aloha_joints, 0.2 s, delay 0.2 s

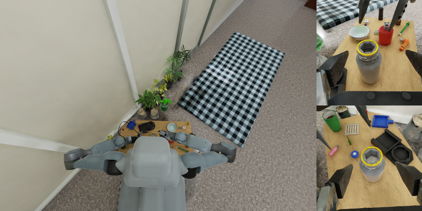R joints -27 25 -55 122 38 -20 -8, 273 -21 261, 20 69 -69, 96 -28 -1, 73. L joints 59 -19 32 -112 -27 -14 15, 250 57 259, 26 -86 -44, -96 -27 -4, 91. Camera -4 -20 1557, 42 -1 -91, 2 -100 2
[1.026, -0.340, 0.561, -1.957, -0.468, -0.249, 0.257, 0.90, -0.468, 0.439, -0.962, 2.134, 0.667, -0.343, -0.134, 0.72]

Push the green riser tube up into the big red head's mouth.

[0.901, -0.388, 0.541, -2.087, -0.411, 0.050, 0.353, 0.89, -0.621, 0.246, -1.004, 2.207, 0.693, -0.097, -0.005, 0.62]
